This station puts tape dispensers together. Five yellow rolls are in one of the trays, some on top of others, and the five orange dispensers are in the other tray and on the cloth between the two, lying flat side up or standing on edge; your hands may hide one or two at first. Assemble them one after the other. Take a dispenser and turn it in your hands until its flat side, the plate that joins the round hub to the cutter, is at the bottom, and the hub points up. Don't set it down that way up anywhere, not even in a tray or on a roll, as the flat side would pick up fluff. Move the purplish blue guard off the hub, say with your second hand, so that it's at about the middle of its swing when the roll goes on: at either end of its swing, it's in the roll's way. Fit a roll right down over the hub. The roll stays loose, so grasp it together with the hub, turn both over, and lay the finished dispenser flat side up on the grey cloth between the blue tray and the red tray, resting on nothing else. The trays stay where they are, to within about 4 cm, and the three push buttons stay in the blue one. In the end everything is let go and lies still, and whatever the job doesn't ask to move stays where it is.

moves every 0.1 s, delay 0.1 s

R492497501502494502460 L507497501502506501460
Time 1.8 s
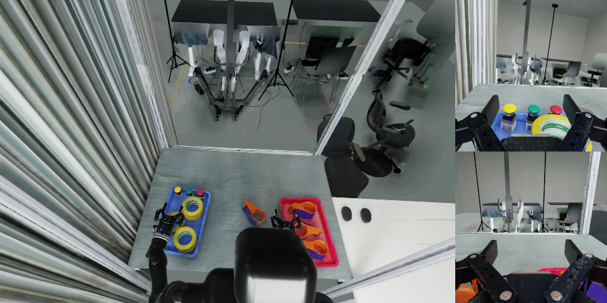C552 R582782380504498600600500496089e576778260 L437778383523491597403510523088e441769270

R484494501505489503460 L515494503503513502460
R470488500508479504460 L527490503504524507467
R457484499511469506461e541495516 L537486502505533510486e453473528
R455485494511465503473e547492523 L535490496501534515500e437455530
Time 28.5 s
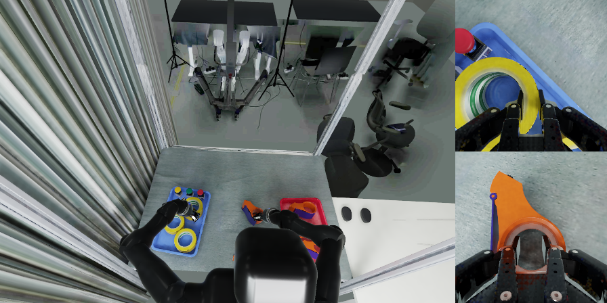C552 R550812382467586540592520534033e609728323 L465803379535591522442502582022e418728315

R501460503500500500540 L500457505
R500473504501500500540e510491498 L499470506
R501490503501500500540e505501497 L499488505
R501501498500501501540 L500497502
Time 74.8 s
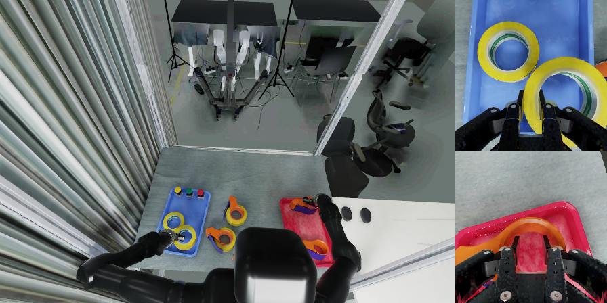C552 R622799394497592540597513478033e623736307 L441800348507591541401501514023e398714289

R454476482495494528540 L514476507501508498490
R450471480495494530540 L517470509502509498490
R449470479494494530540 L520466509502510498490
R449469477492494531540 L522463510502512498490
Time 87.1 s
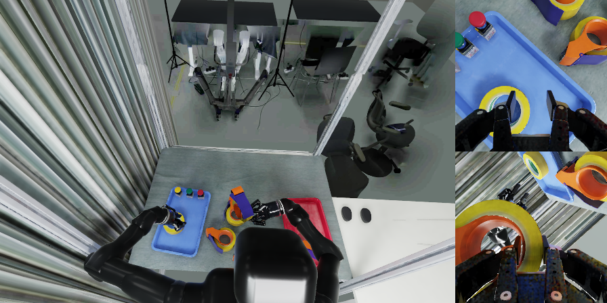C552 R529771361409536479541573446030e609741315 L443794362536590524443500582047e401717296

R523529527517496474490 L482530493
R525529529517497475490 L493514496
R526529530517498474490e493487511 L498506496
R527527532518499475490e493490509 L502502497
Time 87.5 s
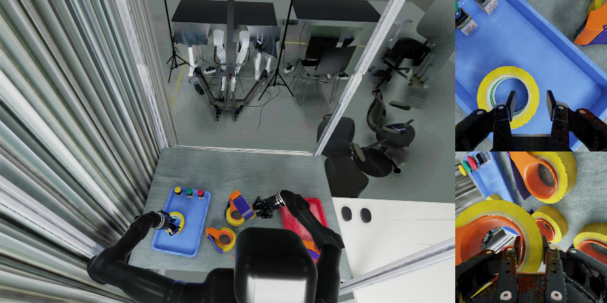C552 R541786373433573490571561465030e608734321 L440799362535590525442500582047e402720295

R527526532518500476490 L502502497
R530525534518501475490 L502502498
R530523534518501475490 L502502498
R532519535519502475490 L501502498
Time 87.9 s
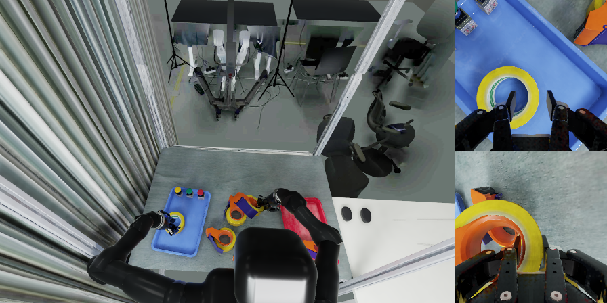C552 R554796385461592509588540475030e605731324 L440800362535590525442500582047e402720295

R532517535519503476490 L501502498
R528518530517502480490 L501502497
R524520524514502483490 L501501497
R514526513508502489490 L501501497
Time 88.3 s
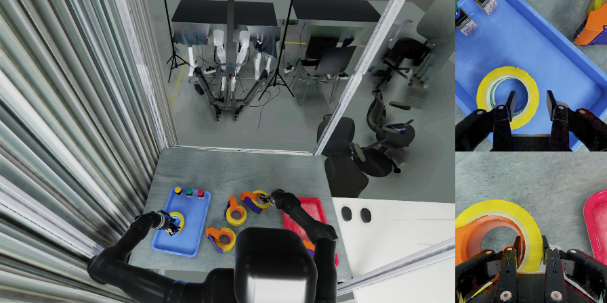C552 R568805398495594534597513478030e600733325 L440800362535590525442500582047e402720295

R504530505503501496490 L501502498
R500525501 L501502498e500495503
R501519500 L501501497e500495503
R500511500
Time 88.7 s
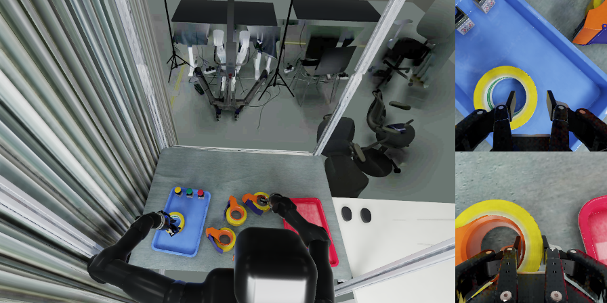C552 R568814399497593536597512478030e596737325 L440800361535590524442501582047e402719295

R499506500
R499502501
hold
hold
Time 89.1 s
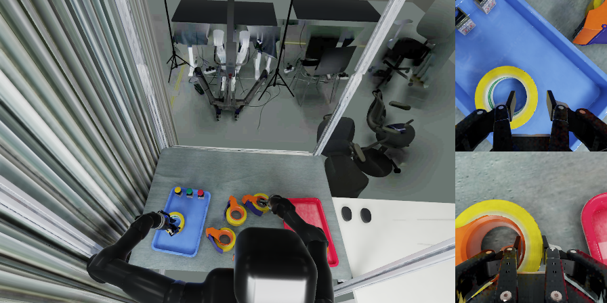C552 R568816399497593535597512478030e594738325 L440800361535590524443501582047e402719296

hold
R500499501500500500518
R500499501500500500518
R500493501500500500515
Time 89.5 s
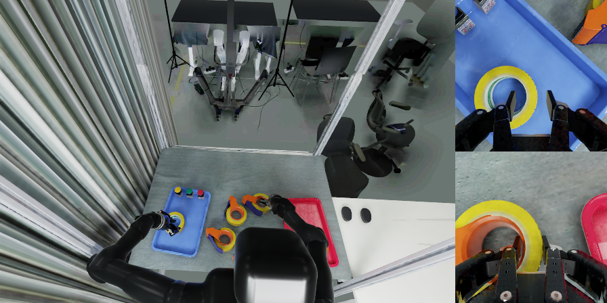C552 R568815399497593536597512478045e595737325 L440800361535590524443501582047e402718296

R500489500
R504480496499500501500
R507474492498500503500
R520476478495501510500
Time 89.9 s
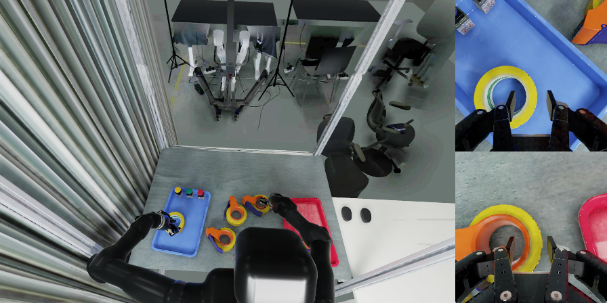C552 R568808397495594534597513479046e603735322 L440800361535590524443501582047e402718296

R529481463493501516500
R543487453494502516472
R545490449496502515472
R548491449499501510482
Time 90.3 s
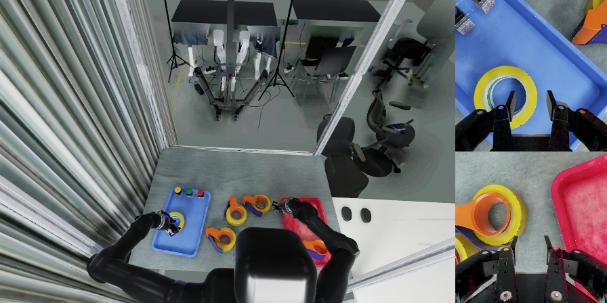C552 R583800376470591529590536477021e626730305 L440800361535590524443501582047e402718296

R549491450501500506500
R550493451503498502500e541484443
R552495451505497498500e534478444
R551499449505493493500
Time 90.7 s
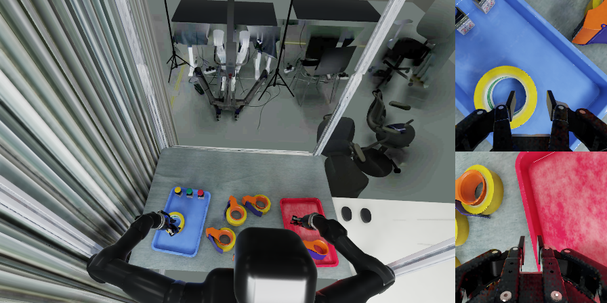C552 R599797359466588533590541483019e641722286 L440800361535590524443501582047e402718296

R552501448505490489500
R549503449504485486500
R547506449503481483500
R534505461502484487500
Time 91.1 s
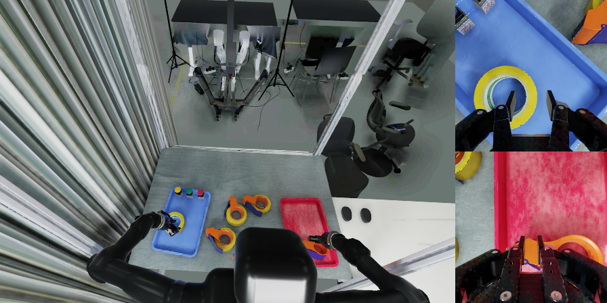C552 R619797337478592534597520511019e648709270 L440800361535590524443501582047e402718296

R523504472500488491500
R511502486499494496500
R504501495
hold
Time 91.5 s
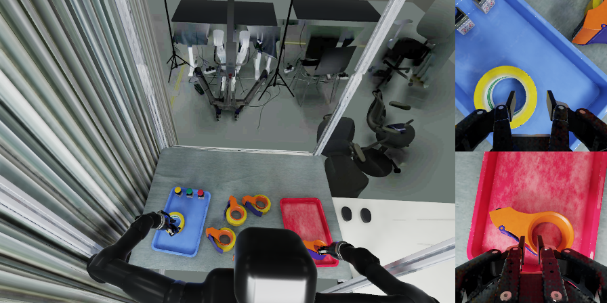C552 R623798332480593532597514519019e648705266 L440800361535590524443501582047e402719296

hold
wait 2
R505507503 L500510500
R509513506 L500519500
R512521510 L501528499
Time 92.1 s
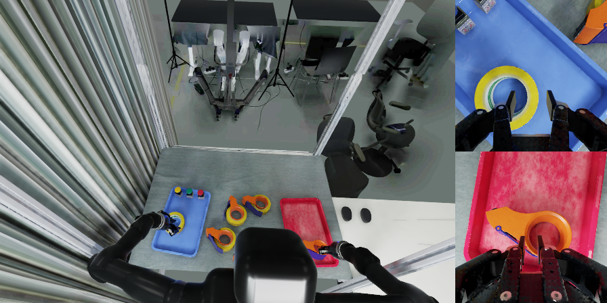C552 R625800333480593531597514518019e648707268 L440803361535590524443500582047e403720296

R513527513 L501532498
R506528512 L501527498
R499525509 L501520497
R496518505 L501510499
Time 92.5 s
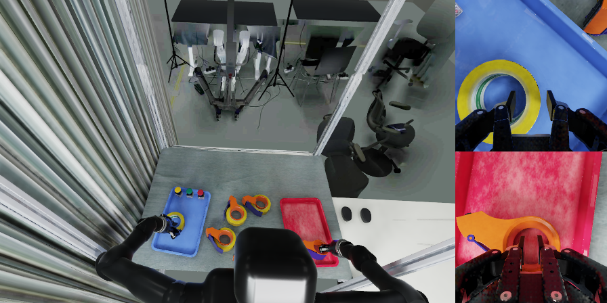C552 R629811338481593531597514518019e647715272 L440813361535590524443501582047e405725298

R496513503 L501504498
R498507501500500499540 L500502499500499500460
R499504500500500499540 L500502499500499500460
R500501500500500500540 L500502499500500500467
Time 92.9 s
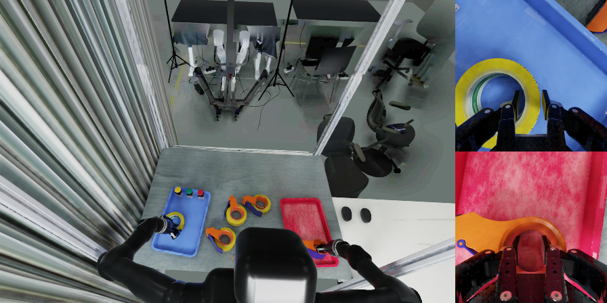C552 R628814339481593532597514518034e646718273 L440814361535590524442501582022e405726298

R500501499500500500540 L500501499500500500479
R500492499500500500540 L500492499500500500479
R500484499500500500540 L500484499500500500479
R501471501501501500540 L499470503
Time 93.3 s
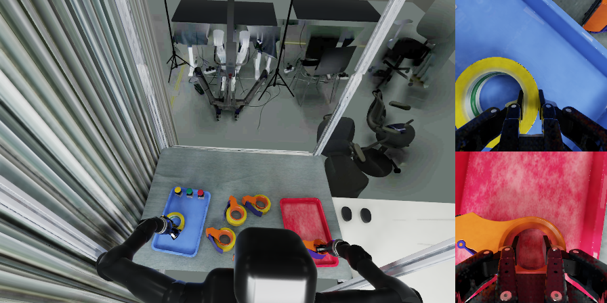C552 R628811338481593531597514518034e647716272 L440812359535591523443502582022e404724297

R501461502501501500540 L499460505
R501474502501500499540 L499473505
R501491503501500499540 L499490504
R500499501500500500540 L500498502
